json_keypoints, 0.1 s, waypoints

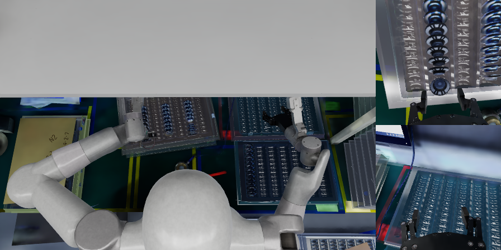R 459 -335 170, 79 21 -58, 26 -97 0, 71. L 381 185 101, 16 2 -99, 14 -99 0, 52. Camera 36 4 1222, 33 0 -94, -1 -100 -1
{"right": {"points": [364.0, -359.5, 238.8, 447.3, -290.7, 169.5, 470.5, -378.3, 169.7]}, "left": {"points": [361.6, 183.1, 219.4, 386.3, 149.8, 101.2, 376.2, 221.0, 100.9]}}

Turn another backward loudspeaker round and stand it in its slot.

{"left": {"points": [362.4, 184.7, 220.2, 386.0, 151.6, 101.7, 375.5, 223.2, 101.6]}}
